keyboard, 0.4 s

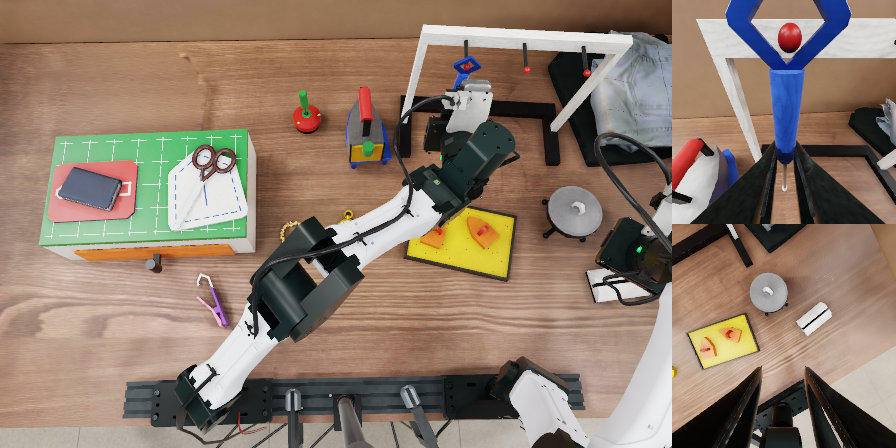R 406 663 174, 19 94 28, 85 -1 -53, 42. L 199 708 459, 5 23 97, 100 0 -6, 16. Camera 903, 0 95 32, 100 0 0

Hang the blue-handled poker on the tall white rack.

L> f2 w13 x16
